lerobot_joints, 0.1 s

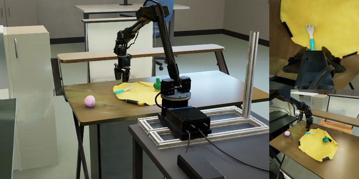R joints 10 28 1 0 59 79, 377 63 66, 1 0 -100, -93 -36 0, 39. Camera -989 484 489, 90 -31 -31, -33 -94 0
{"j1.pos": 10.2, "j2.pos": 28.4, "j3.pos": 1.0, "j4.pos": -0.3, "j5.pos": 59.2, "j6.pos": 79.1, "grip.pos": 69}

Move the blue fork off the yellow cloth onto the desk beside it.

{"j1.pos": 10.8, "j2.pos": 28.7, "j3.pos": 0.8, "j4.pos": -0.4, "j5.pos": 59.3, "j6.pos": 78.9, "grip.pos": 68}
